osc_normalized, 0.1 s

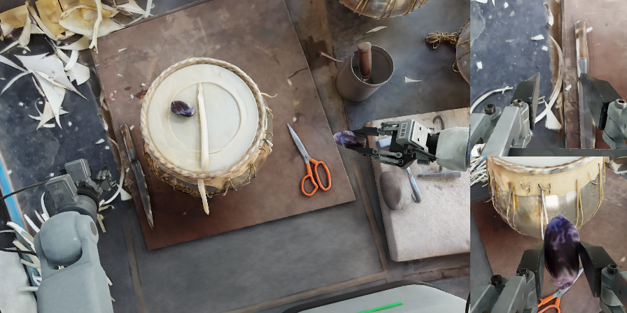R 424 -17 377, 39 69 -61, 88 -47 3, 32. L 529 573 192, 56 4 -83, 6 -100 0, 39. Camera 339 254 1081, 15 -4 -99, -24 -97 0

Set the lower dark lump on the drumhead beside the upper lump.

[0.043, 0.169, 0.062, 0.005, 0.000, 0.016, 1.00, 0.000, 0.000, 0.000, 0.000, 0.000, 0.000, 0.24]
